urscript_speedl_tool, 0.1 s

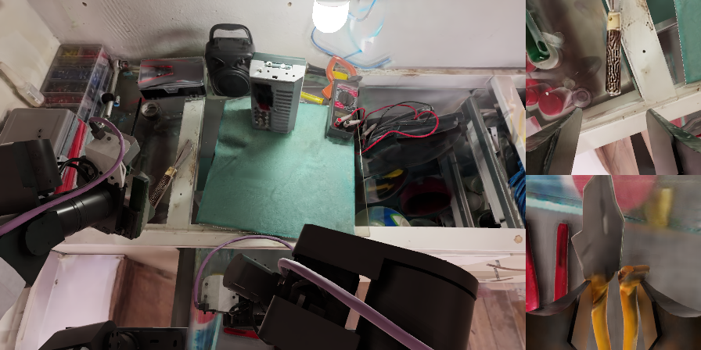R -34 692 10, -54 84 -3, -1 3 100, 45. L -238 503 168, 25 77 58, 92 -1 -39, 66. Camera 568, 0 91 41, 100 0 0

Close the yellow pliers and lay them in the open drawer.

speedl(in_tool([-0.040, 0.009, 0.076, -0.02, 0.05, 0.00]), a=5) # right
rq_move(255) # right
speedl(in_tool([0.000, 0.000, 0.000, 0.00, 0.00, 0.00]), a=5) # left
rq_move(62) # left
